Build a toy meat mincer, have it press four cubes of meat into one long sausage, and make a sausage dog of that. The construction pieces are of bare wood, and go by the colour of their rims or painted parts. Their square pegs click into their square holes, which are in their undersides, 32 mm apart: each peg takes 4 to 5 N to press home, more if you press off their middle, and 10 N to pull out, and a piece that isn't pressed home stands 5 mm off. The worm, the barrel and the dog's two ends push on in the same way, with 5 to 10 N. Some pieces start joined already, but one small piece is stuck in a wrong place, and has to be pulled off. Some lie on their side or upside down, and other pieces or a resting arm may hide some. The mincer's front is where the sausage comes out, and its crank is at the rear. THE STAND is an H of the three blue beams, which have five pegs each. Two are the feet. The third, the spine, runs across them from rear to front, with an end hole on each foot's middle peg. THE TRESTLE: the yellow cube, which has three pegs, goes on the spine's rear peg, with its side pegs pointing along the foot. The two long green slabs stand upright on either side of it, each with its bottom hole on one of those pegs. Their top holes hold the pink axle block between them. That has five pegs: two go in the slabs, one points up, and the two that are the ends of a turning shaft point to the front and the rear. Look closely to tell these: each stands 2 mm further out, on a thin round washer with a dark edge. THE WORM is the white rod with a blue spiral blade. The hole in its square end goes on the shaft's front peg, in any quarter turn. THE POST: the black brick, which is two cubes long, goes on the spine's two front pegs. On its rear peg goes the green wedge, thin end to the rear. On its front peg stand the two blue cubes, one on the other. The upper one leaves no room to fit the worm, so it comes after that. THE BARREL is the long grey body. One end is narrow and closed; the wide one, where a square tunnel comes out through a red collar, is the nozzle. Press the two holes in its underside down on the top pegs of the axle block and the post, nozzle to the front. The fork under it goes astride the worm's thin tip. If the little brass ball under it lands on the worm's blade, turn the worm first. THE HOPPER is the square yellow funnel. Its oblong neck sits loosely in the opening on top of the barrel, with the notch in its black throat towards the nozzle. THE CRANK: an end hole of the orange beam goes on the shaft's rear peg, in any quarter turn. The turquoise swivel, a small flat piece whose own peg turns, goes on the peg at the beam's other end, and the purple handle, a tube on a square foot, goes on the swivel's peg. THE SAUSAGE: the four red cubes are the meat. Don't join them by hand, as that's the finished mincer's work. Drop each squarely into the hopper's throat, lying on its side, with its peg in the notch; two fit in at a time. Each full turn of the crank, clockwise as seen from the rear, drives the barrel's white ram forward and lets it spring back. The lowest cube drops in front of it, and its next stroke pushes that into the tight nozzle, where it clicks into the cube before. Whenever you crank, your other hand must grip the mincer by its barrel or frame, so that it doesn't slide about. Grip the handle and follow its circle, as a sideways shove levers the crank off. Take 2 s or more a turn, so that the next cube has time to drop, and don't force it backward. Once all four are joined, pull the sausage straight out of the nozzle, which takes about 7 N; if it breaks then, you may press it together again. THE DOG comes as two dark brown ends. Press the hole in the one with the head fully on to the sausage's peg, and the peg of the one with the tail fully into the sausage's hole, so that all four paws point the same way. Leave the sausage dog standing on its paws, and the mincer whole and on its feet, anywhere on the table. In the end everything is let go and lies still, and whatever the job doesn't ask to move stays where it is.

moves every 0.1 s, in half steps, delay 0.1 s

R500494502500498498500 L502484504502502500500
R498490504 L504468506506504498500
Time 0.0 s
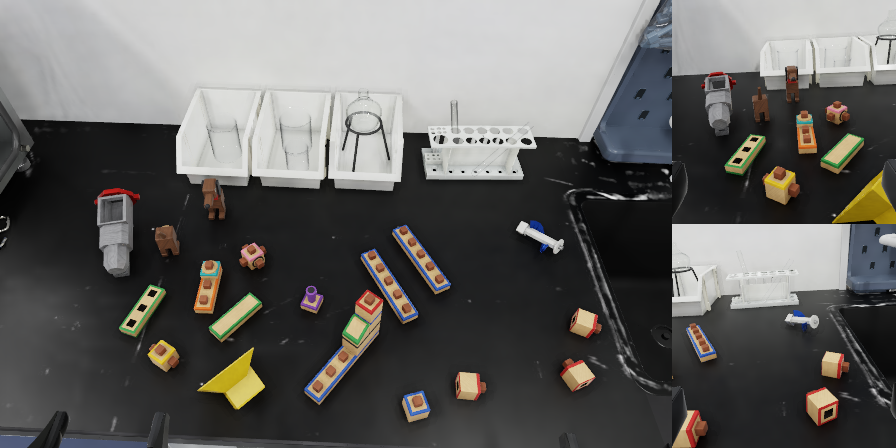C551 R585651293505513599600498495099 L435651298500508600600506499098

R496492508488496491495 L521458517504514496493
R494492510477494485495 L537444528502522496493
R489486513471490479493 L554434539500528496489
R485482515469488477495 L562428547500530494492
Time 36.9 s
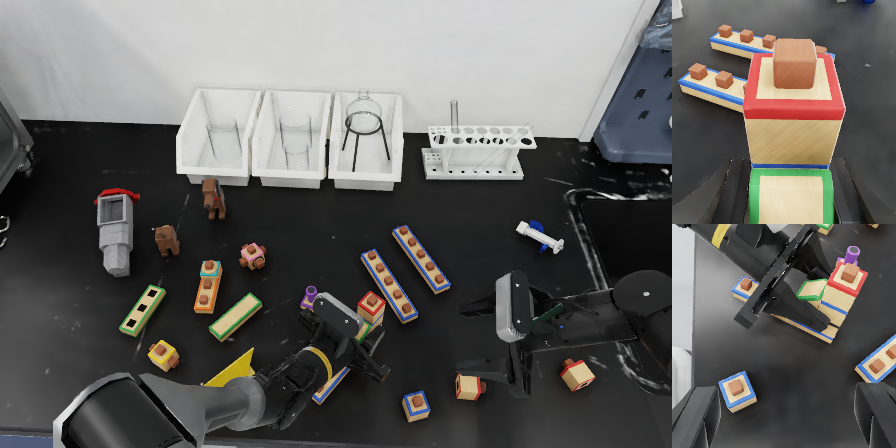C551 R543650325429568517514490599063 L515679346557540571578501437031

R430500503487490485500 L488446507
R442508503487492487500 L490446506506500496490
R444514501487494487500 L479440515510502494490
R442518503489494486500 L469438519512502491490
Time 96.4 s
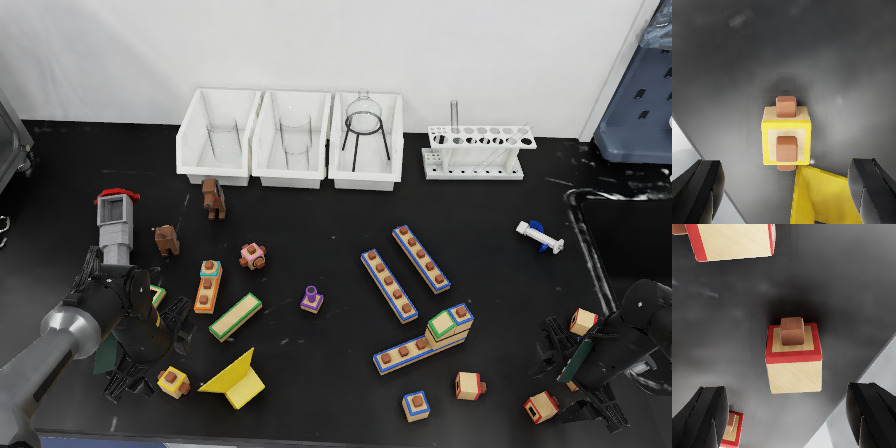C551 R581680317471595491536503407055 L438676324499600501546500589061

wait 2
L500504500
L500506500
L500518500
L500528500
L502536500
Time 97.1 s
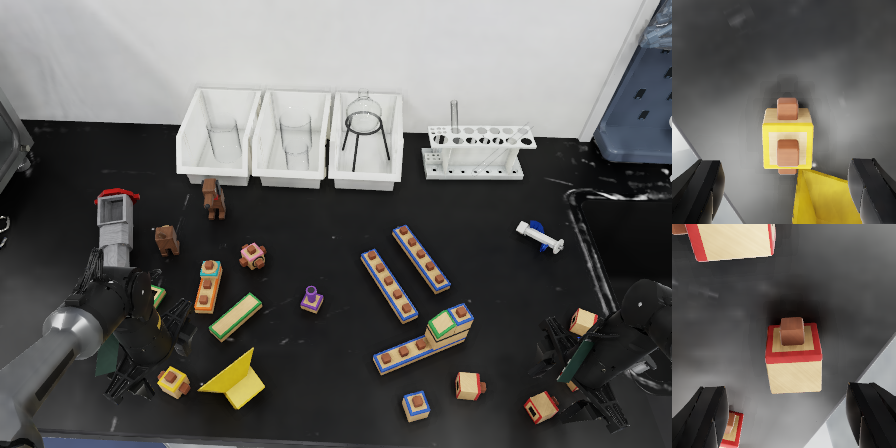C551 R581680317471595491536503407055 L438679323499600500546501589061

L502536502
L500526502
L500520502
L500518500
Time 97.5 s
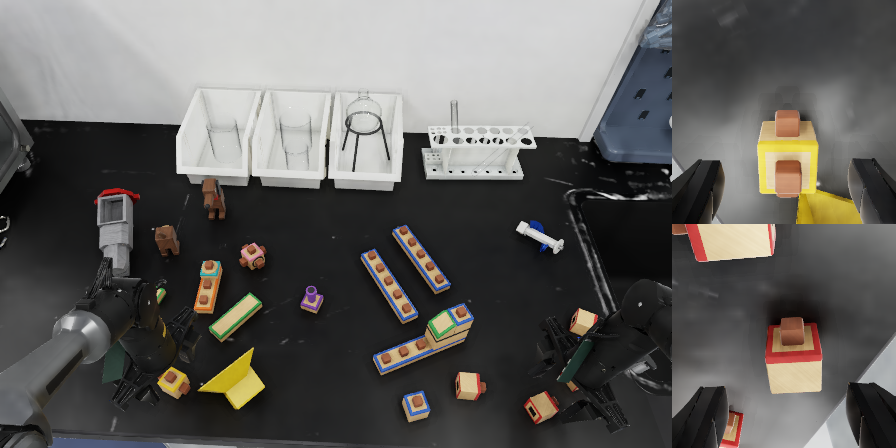C551 R581680317471595491536503407055 L438684324499600500546500589061

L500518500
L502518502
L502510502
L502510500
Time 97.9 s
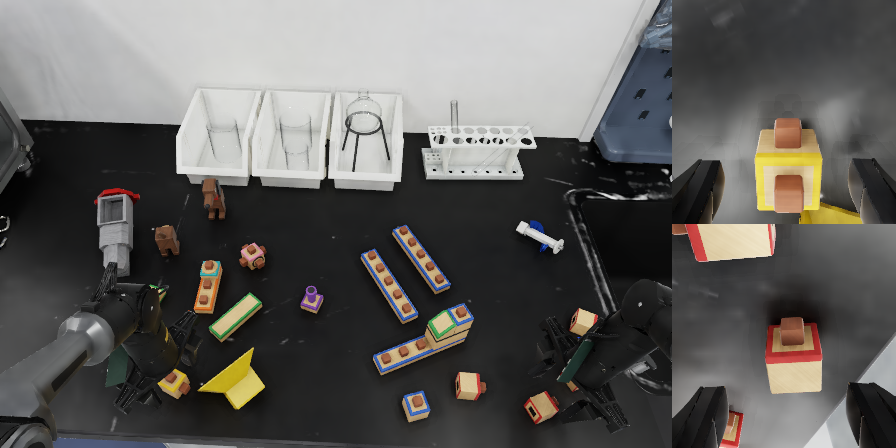C551 R581680317471595491536503407055 L438687324499600500546500589061

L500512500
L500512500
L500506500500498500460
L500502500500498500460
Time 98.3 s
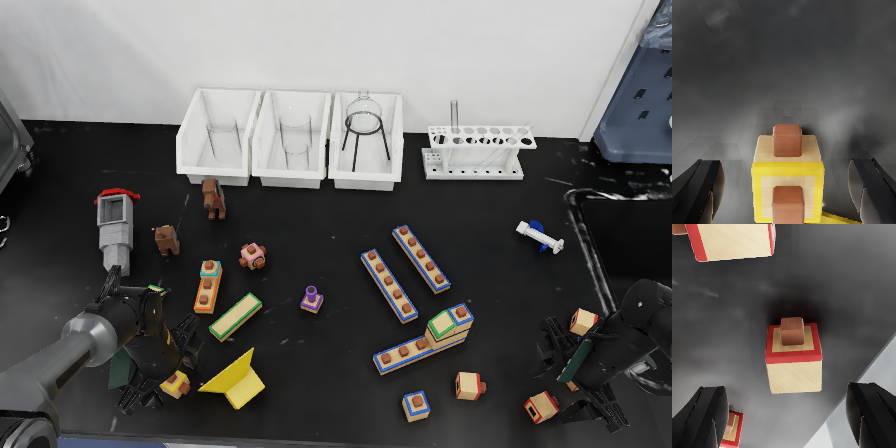C551 R581680317471595491536503407055 L438689324499600500545500589046

L500500500500498500460
L500500500500500500470
L500500500500500500470
L500500500500500500470
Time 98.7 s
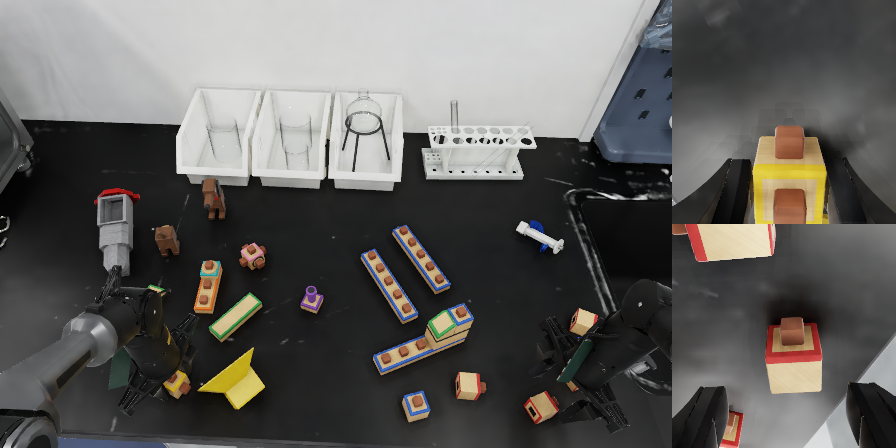C551 R581680317471595491536503407055 L438689324499600500545500589031

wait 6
L500494500
L500488500
L500472502502504500490
L500458504502508500490
L497448512506520500490
L495444520510530500490
L493448522512538501490
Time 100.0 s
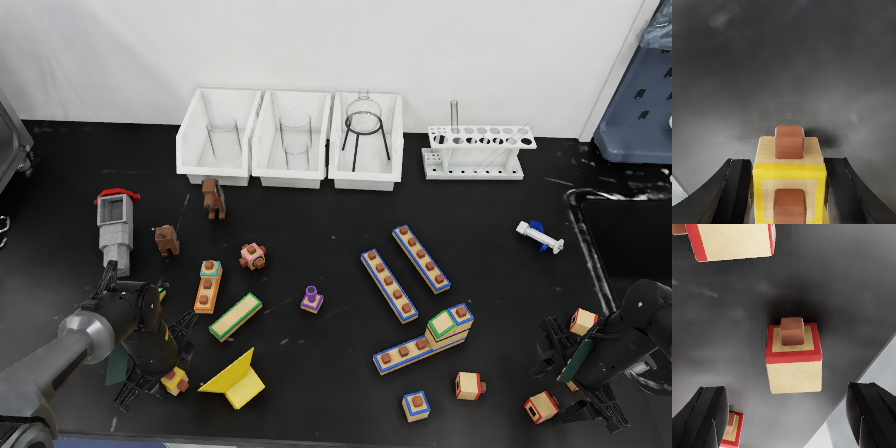C551 R581680317471595491536503407055 L438684324499600501552500586031

L491454524512544501490
L489458523512546501490
L489462523512548503490
L489464521510548504490
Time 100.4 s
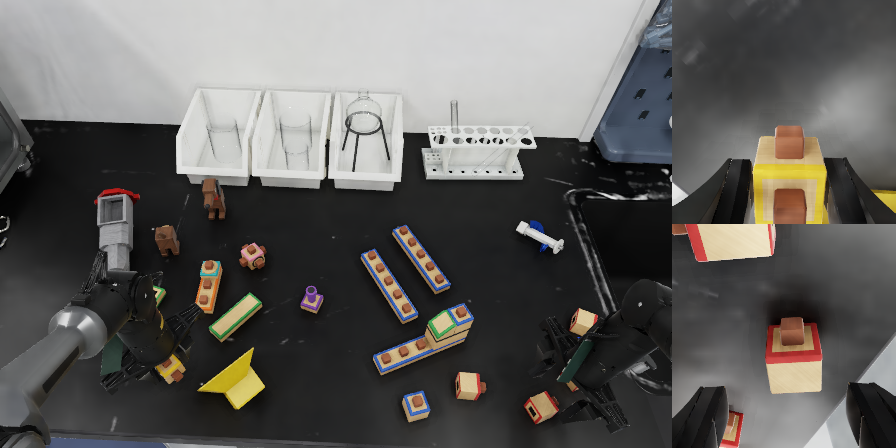C551 R581680317471595491536503407055 L437680327500600505572497570031

L489466519510548504490
L487468517508548504490
L487472517508548504490
L489472517508548506490
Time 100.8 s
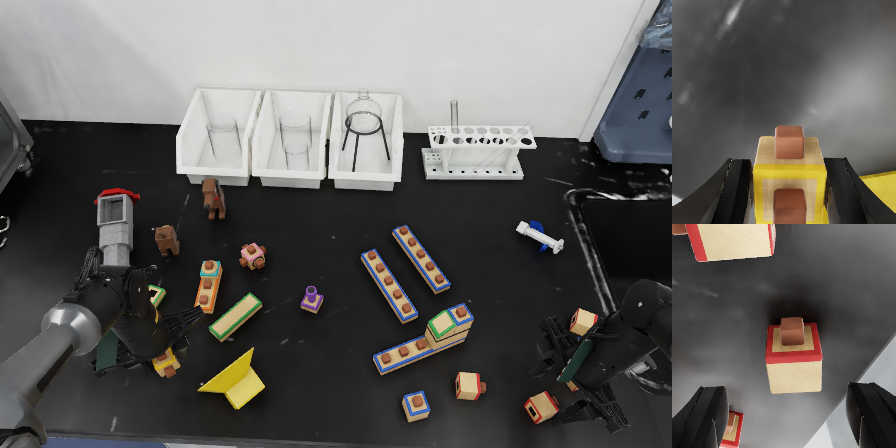C551 R581680317471595491536503407055 L436678328500600507588497548031

L489474515508550506490
L487476515508550506490
L487476515506550506490
L487476513506548506490
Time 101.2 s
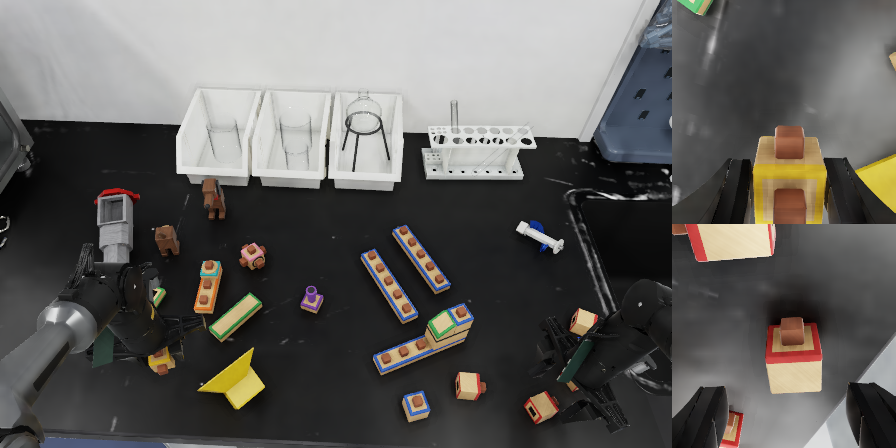C551 R581680317471595491536503407055 L434678329500600507597499523031

L487478513506548506490
L485480513506548506490
L485480513506550506490
L484482511504550506490
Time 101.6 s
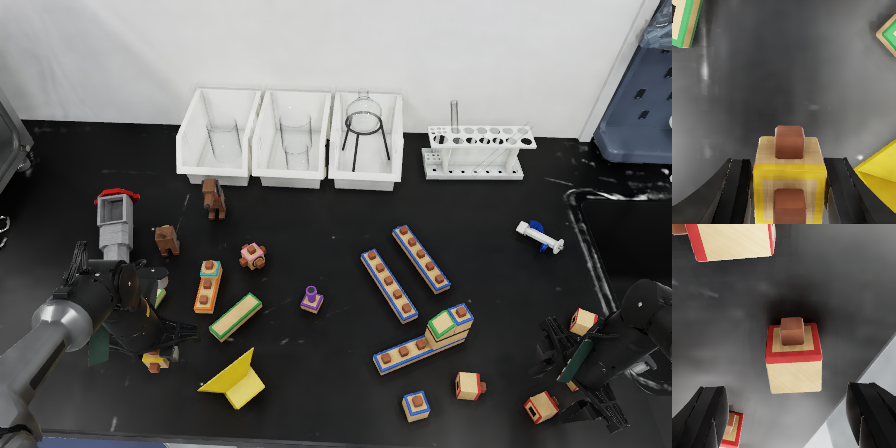C551 R581680317471595491536503407055 L432677329500600508600501496031

L484484511504550506490
L486488509502548506490
L486492507502548504490
L486496505500548504490
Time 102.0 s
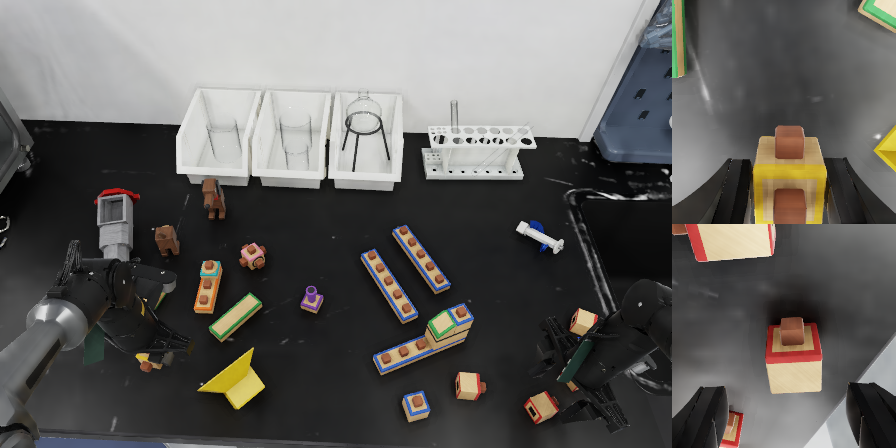C551 R581680317471595491536503407055 L431677329500600507595503469031

L486500503498548504490
L488504499496548504490
L488508495494548502490
L488514493494542502490
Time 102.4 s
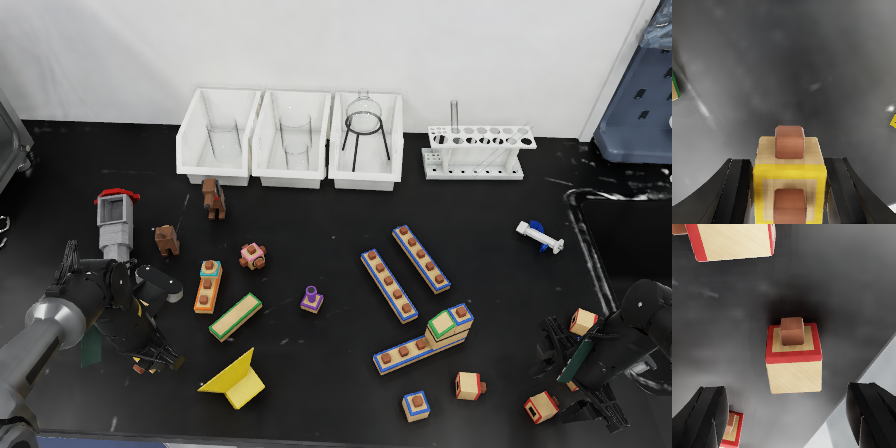C551 R581680317471595491536503407055 L429679328500600505584503445031

L490516490494534502490
L492514492496524500490
L494514496498516500490
L494512500500510500490
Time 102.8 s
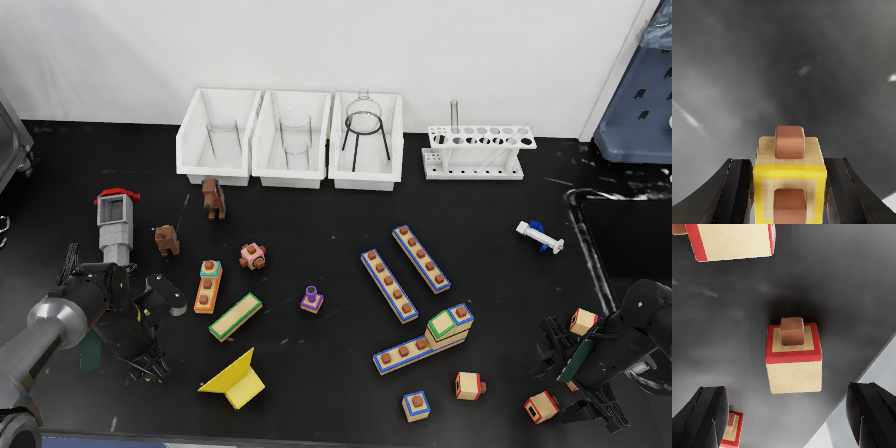C551 R581680317471595491536503407055 L428682326500600500574500433031

L496514502502506500490
L496514502
L496510502
L496508502
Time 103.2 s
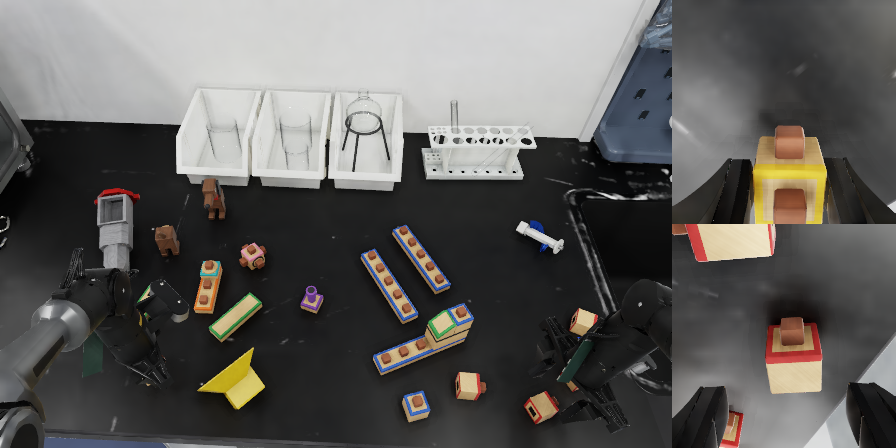C551 R581680317471595491536503407055 L428685326500600500573500431031

L496504504
L496500504
L496498504
L496496502
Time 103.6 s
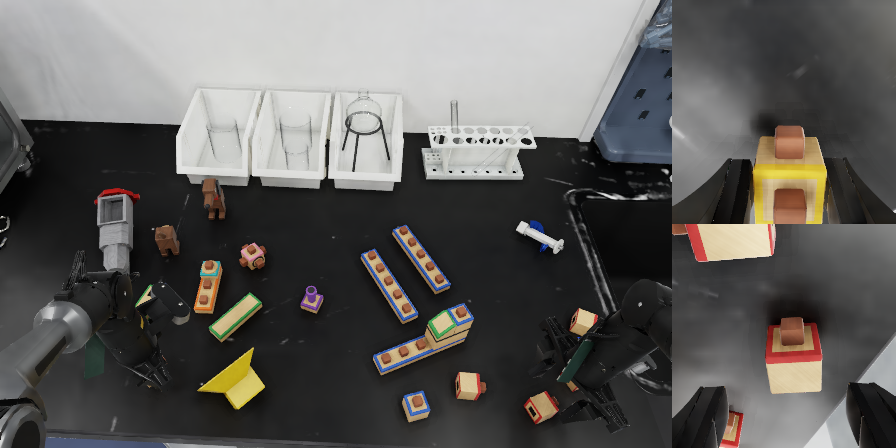C551 R581680317471595491536503407055 L428686326500600500572500431031

L496496502
L496496502
L496496504
L496496504
L496496502
L498496502
L498496502
L498496502
L498496502
L498498504
L496502504
L496508504
L496512504500502502490
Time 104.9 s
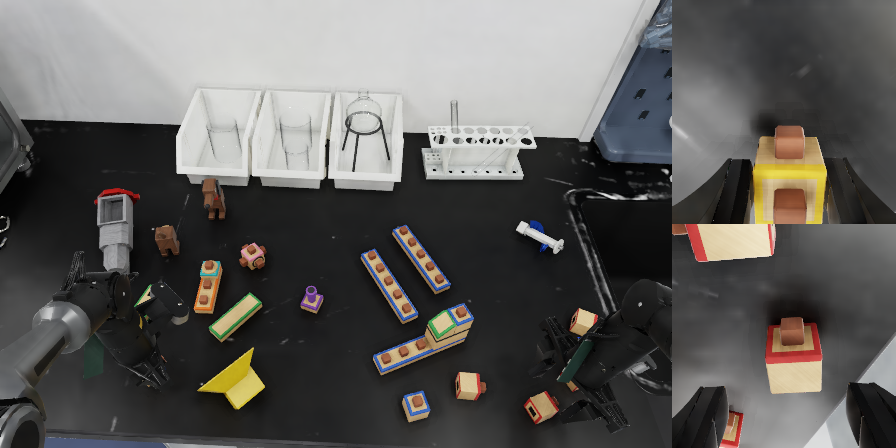C551 R581680317471595491536503407055 L427686326500600501572501431031

L498514504
L498512502
L498510502
L498506500
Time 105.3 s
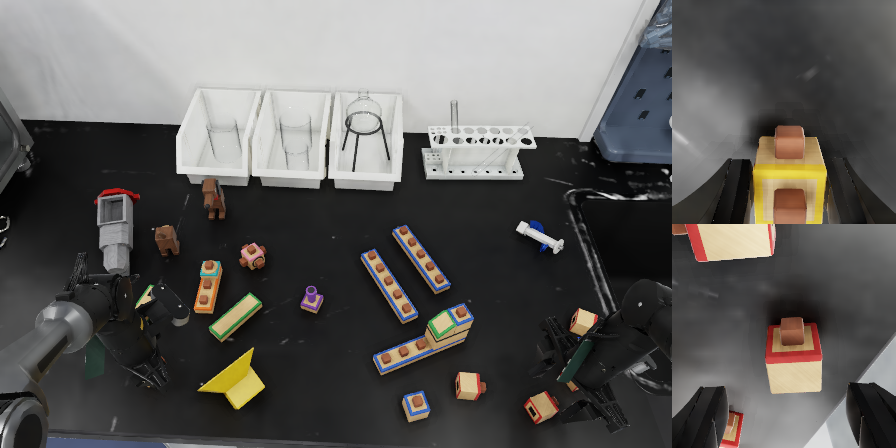C551 R581680317471595491536503407055 L427688327499600501572501430031

hold
hold
hold
L500502502500500500526
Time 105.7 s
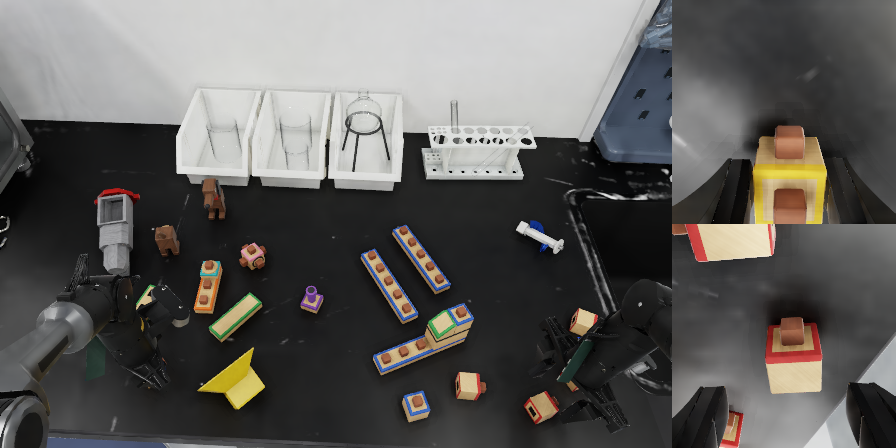C551 R581680317471595491536503407055 L427688327499600501572501430031

L502500500500500500526
L502500500500500498521
hold
L504496500
